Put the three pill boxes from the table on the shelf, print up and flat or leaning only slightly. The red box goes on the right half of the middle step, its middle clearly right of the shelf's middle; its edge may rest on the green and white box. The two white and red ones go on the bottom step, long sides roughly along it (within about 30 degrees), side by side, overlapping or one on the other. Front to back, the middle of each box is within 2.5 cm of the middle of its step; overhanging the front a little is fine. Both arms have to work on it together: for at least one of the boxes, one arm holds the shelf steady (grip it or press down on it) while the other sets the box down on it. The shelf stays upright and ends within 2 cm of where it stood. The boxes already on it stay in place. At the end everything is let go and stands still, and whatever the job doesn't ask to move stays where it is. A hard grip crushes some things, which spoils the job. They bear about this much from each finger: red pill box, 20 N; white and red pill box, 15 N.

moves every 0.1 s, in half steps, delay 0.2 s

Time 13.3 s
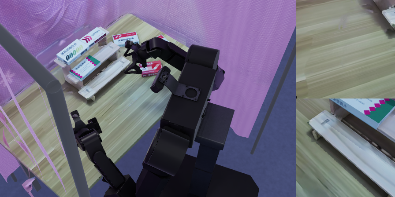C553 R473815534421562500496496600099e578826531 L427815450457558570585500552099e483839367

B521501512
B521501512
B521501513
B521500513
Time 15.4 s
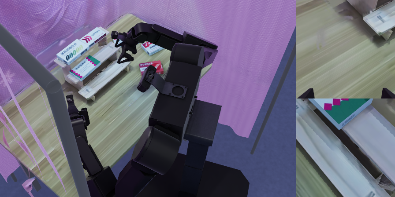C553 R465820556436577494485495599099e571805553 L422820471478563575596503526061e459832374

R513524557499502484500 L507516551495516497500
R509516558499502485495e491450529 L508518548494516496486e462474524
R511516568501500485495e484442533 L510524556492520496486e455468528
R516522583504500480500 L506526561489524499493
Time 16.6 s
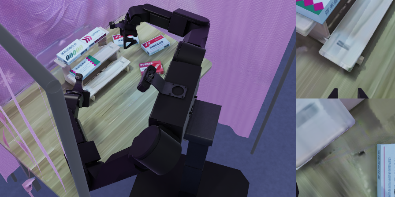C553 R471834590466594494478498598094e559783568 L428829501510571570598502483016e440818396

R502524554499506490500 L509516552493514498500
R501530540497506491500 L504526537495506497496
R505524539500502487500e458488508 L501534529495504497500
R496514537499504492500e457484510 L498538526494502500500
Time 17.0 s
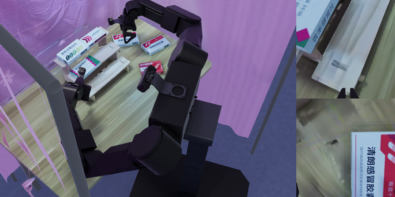C553 R472837602475597496477498597094e550782570 L430832511519573566596501471002e436812406

R503510533501502491500 L503522527
R503514527498502494500 L503518520496502499500e491478522
R498514518499502496500 L499518517e489476517
R497512516499502496500 L498514513
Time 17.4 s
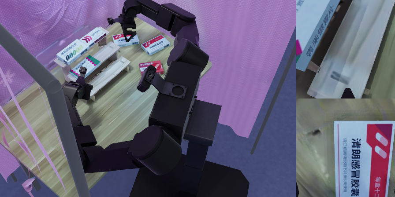C553 R472840608482598497477499597094e544780572 L431837516521573565595500469000e436810410

R499508515 L501512515498502501500
R496508514499502496500e474486505 L505514515
R498508513e474484505 L500516513
R502504512 L499510509
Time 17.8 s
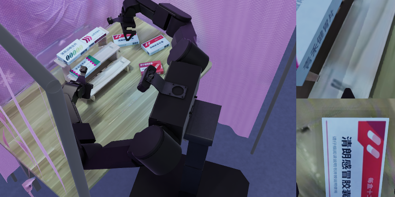C553 R472842611484599497477499597094e540780572 L431838519522573564595499468000e435808413

R503502508 L499508504e492484507
L501504504e491484505
L497504499
hold
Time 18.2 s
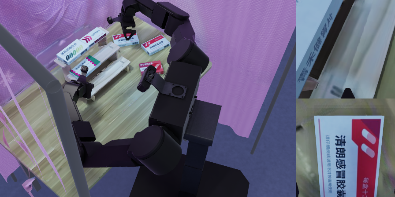C553 R472842613486599497477499597094e537779572 L431840521522574564595500468000e435807414

L497504499
L497504497
hold
hold
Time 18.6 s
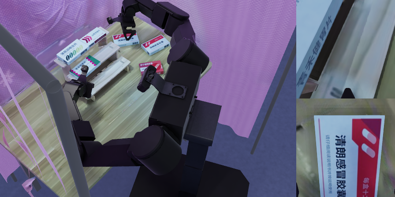C553 R472843613486599497477500597094e537779572 L431840521522574564595500468000e434806415

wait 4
R498518501 L500510500500502500508
R497532503499502498500 L500516500
R497538499 L497522499
R497530499 L497520499
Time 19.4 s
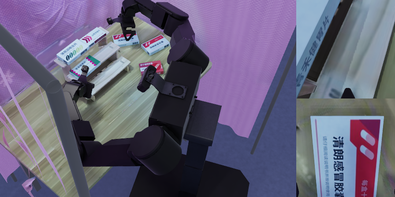C553 R472845614486599498477499597094e536779572 L432841521523574564594500467000e434806415

R501520502 L499518498
R501516504 L501516497
R499514503 L501516497e496494499
R500514500 L503516497e496492499
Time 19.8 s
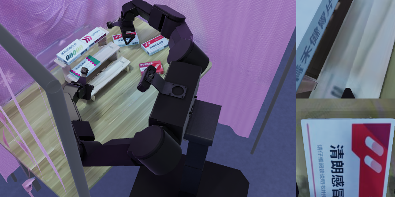C553 R471851614487599497478500598094e533781571 L430843521522574564594500467000e434805415

R502514499 L501514496
R500514500 L499514496
R500510500 L496514495
R500502500500502500495 L497514492
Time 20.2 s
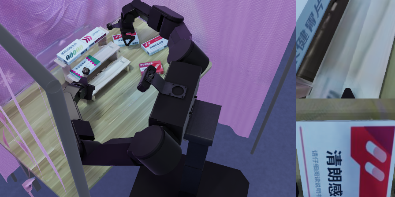C553 R471854614486599497478500598094e531781571 L432844521523574564594501466000e433804416

R501498502500500500495 L498512494
R500498500500500500495 L498512494
R501498502500502500495 L498512494
R499498498499500503495 L498512494
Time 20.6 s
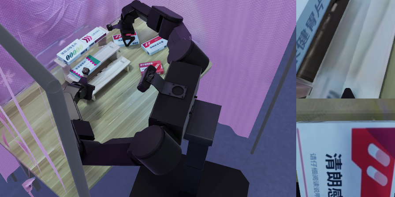C553 R471855614487599497478500598089e531782571 L432844522523573564594500466000e433804416

R499498498499500503495 L498512494
R500498500500500500495 L498510494
R501498502500500500495 L498510494
R502498499500500500495 L498508494
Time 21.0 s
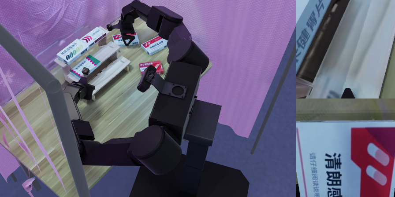C553 R471855614487599497478500598081e530782571 L432844522523573564594500466000e433804416

R501498502500500500495 L498510494
R500498500500500500495 L498508494
R503500501500500500495 L498508494
R503500501500500500495 L498508494
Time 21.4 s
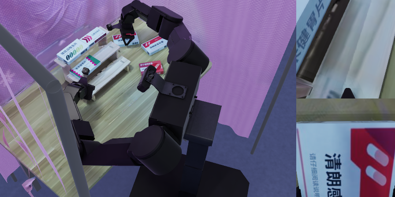C553 R471854614486599497478500598074e530782571 L432844522523573565594500466000e433804416

R501498502500500500495 L498508494
R502500499500500500495 L498508494
R503500501502500499495 L498508494
R498498501500500500495 L498508494
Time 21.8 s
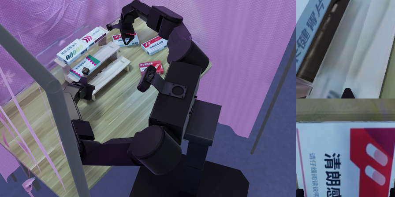C553 R471854613486599496478500598070e530782571 L432844522523573565594500466000e433804416

R499500498500500500495 L498508494
R500500500500500500495 L498508494
R500498500500500500508 L498508494
L498508494
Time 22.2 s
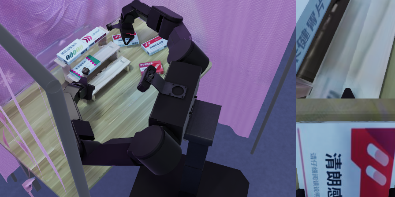C553 R471854614486599497478500598069e530782571 L432844522523573565594500466000e433804416

L496508495
L498508494
L498508494
L498508494
L498508494
L498508494
R500484500 L498510494
R500468500 L498510494
R498444494 L498512494
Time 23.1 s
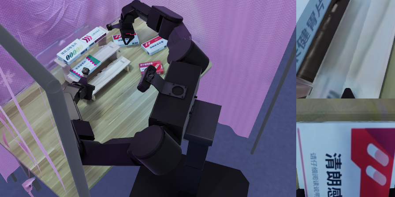C553 R471854613487599496478501598069e531781571 L432844522523573565594500466000e433804416

R508428497 L498512494
R509444501504496501500 L496512495
R515454482505490503500 L496512493
R525456460503488503500 L496514493
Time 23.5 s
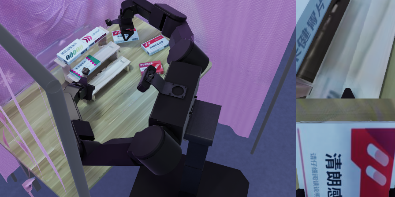C553 R471844612487599496479501598069e536780572 L432844522523572565594500466000e433804416

R538456462508486499500 L496514493e493490498
R535450461509486501500 L496514493e493488498
R531452449506484504500e568430502 L499516490494498500500
R538456445505482503500e564416502 L497514491
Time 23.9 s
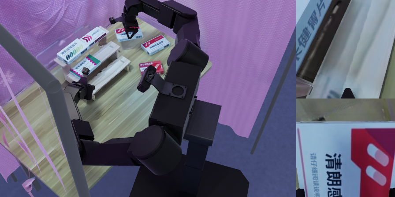C553 R476836607485599497474499597069e547775572 L432844522523572565594501466000e433804416

R534470463507486496500 L497514491
R521480451506484498500 L497514491
R512482430503482503500 L497514491
R522478416504476499500 L497514491
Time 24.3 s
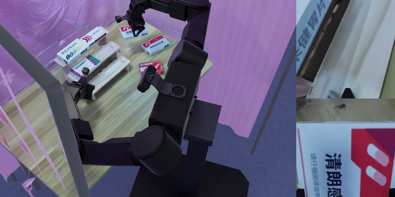C553 R482827600483599501467494594069e559761572 L432844522523573565594500467000e432803416

R517474450506484498500 L497514491
R498488444504484501500 L497514491e492490494
R485500429503482503500 L497514491e492490494
R485502412505474503500 L498516488
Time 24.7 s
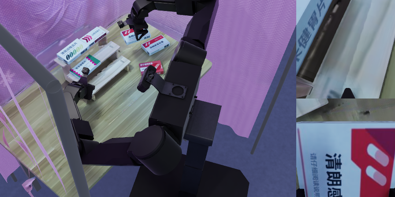C553 R485823590481598503458490590069e563751571 L432844522523573565594500467000e432803416

R492502439504482501500 L498514488
R490508444504484499500 L498514488
R476514443506484500500 L499514490
R462516424503480503500 L498514488
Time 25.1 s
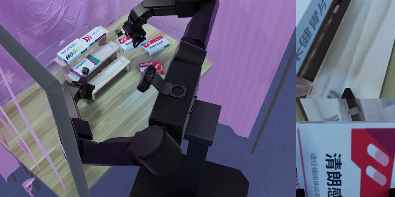C553 R481823577477597502449486585069e563750571 L432844522523573565594500467000e431801416

R464512436498484507500 L498514488
R465506446503486508500 L499514490
R464508449508484504500 L498514488
R450512426503480508500 L498514488e494492494
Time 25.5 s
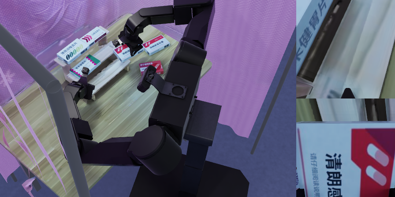C553 R477827567478597504441483579069e560760572 L432844522523573565594500467000e431801416

R461514439498484507500 L499514490e492490494
R469514447501486504500 L498514488
R463516453507486502500 L498514488
R453518436502482506500 L498514488
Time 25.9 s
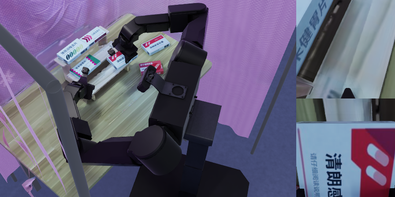C553 R469829557475597505434479572069e555771572 L432844522523573565594500467000e431800416

R464518444499484504500 L498514488
R479522475501492502500 L498514488
R484526497 L498514488
R487528498e484504501 L498514488
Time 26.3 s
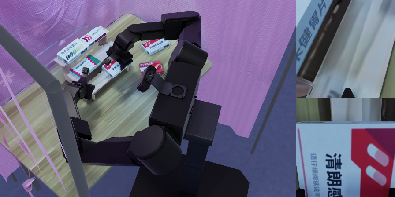C553 R463833549472596506429476566069e549780571 L432844522523573565594500467000e431800416

R489530498e484502501 L498514488
R489522504502498499500 L498514488
R489516504 L498514488
R490516501 L498514488
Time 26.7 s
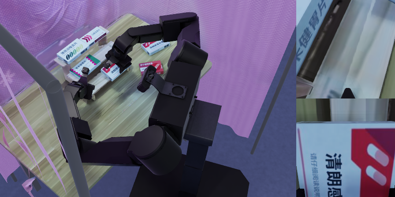C553 R461838549472596506428475564069e547781571 L432844522523573565594500467000e431800416

R490516501 L498514488e494490494
R490518501 L498514488e492490494
R491516499 L498514488
R496510499 L498514488
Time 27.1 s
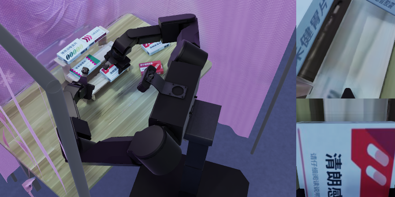C553 R460840549472596507428474564069e546782571 L431844522523572565594500467000e430799416

R498504501 L498514488
L498514488
L498514488
L498514488
L498514488
L498514488
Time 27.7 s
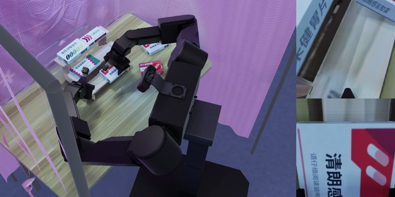C553 R459842549472596506428474564069e545783570 L431844522523573565594500467000e430798416

L498514488
L498514488
L498514488
R499500498500498500515 L498514488
R499500498500498500515 L498514488
R498500501500500500509 L498514488
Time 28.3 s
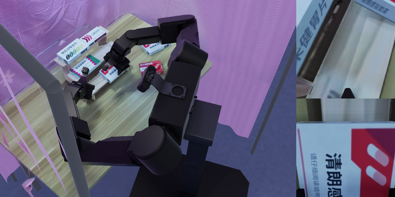C553 R459842549472596506427474564071e545783570 L431844522523573565594500467000e430798416

L498514488
L498514488
L500514487
R507482496 L498514488
